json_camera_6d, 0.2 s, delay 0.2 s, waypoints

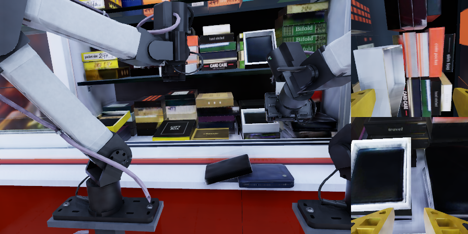R 286 -5 670, 21 28 94, 98 -2 -21, 28. L -6 -170 704, -4 -18 98, -2 -98 -18, 75. Camera 257, -8 -97 -21
{"right": {"position": [0.286, -0.005, 0.670], "rotation": [0.039, -0.960, 0.276, 0.978, -0.020, -0.208], "gripper": 0.028}, "left": {"position": [-0.006, -0.170, 0.704], "rotation": [-0.999, 0.028, -0.039, -0.020, -0.984, -0.179], "gripper": 0.075}}

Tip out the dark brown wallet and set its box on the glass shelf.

{"right": {"position": [0.286, -0.006, 0.670], "rotation": [0.044, -0.961, 0.272, 0.978, -0.014, -0.207], "gripper": 0.028}, "left": {"position": [-0.018, -0.176, 0.671], "rotation": [-0.999, 0.045, -0.018, -0.040, -0.978, -0.203], "gripper": 0.076}}
